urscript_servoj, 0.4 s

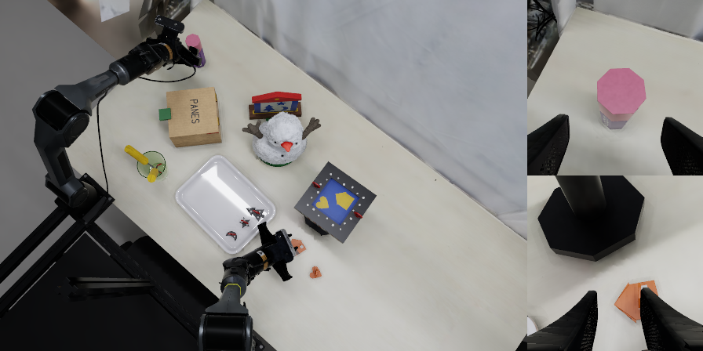R joints 41 97 -24 81 -38 -22, 297 -228 68, 69 -21 -69, -39 -92 -11, 31. L joints 3 112 -78 19 23 -30, 508 374 146, 61 20 -77, 31 -95 0, 70. Camera 170 -243 1273, 18 16 -97, 67 -74 0
servoj([0.7160, 1.6997, -0.4159, 1.4139, -0.6552, -0.3902]) # right
rq_move(175) # right
servoj([0.0512, 1.9624, -1.3687, 0.3400, 0.4071, -0.5233]) # left
rq_move(76) # left

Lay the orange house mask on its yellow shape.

servoj([0.7249, 1.7653, -0.4599, 1.5327, -0.7311, -0.4907]) # right
rq_move(178) # right
